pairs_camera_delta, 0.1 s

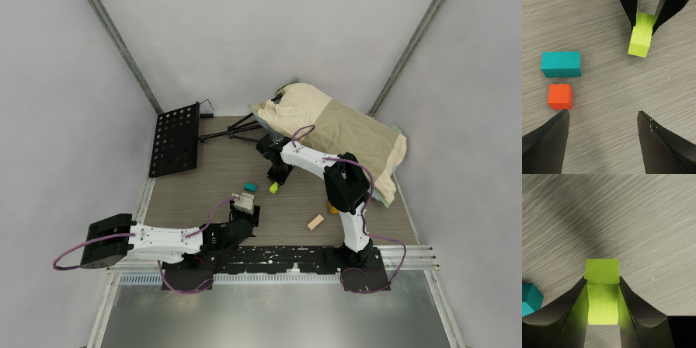R 69 42 898, 13 36 92, 82 48 -31, 24. L -36 116 787, 34 -65 68, 94 28 -20, 55. Camera 854, -3 -49 -87

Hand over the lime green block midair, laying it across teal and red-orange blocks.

R: position x=-27 y=-3 z=-40 rotation rx=-0.2 ry=-2.5 rz=-4.4 grip=-24 | L: position x=-4 y=+0 z=+0 rotation rx=+0.5 ry=-1.3 rz=-0.3 grip=+1
